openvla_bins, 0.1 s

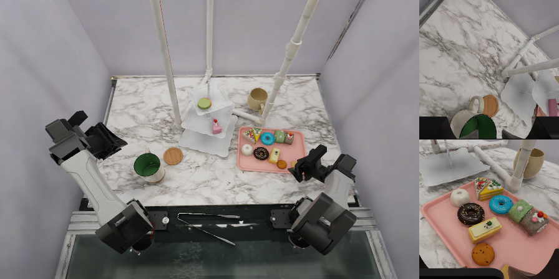R 357 112 968, -54 -35 76, 76 -59 27, 57. L -308 24 809, 22 -26 94, 77 -55 -33, 32. Camera 961, 0 -49 -87

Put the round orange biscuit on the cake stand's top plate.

128 128 128 128 129 128 195 128 128 128 128 128 128 111
